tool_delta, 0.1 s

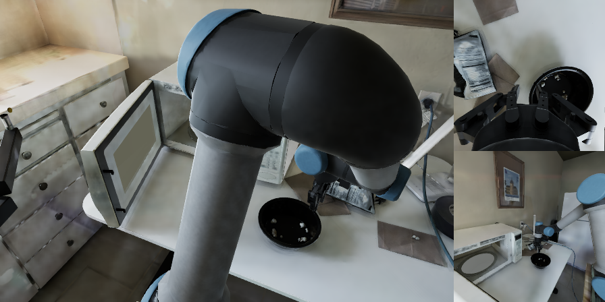R 276 646 609, 0 100 0, -64 -1 -77, 40. Camera 728, 0 60 80, 100 -1 0

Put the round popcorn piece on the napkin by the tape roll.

R423582499500500502501
